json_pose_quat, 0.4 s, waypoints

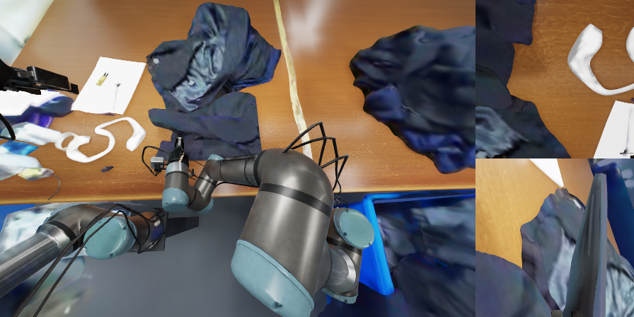R 374 226 146, 93 14 -35, 38 -29 88, 9. L 364 442 422, 48 -1 -88, 0 100 -2, 88. Camera 51 7 744, 34 -4 -94, -4 -100 3
{"right": {"position": [0.374, 0.226, 0.146], "rotation": [0.288, 0.637, 0.520, 0.491], "gripper": 0.009}, "left": {"position": [0.364, 0.442, 0.422], "rotation": [0.246, -0.002, 0.969, -0.007], "gripper": 0.088}}

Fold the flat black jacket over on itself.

{"right": {"position": [0.373, 0.233, 0.119], "rotation": [0.296, 0.631, 0.544, 0.467], "gripper": 0.000}}
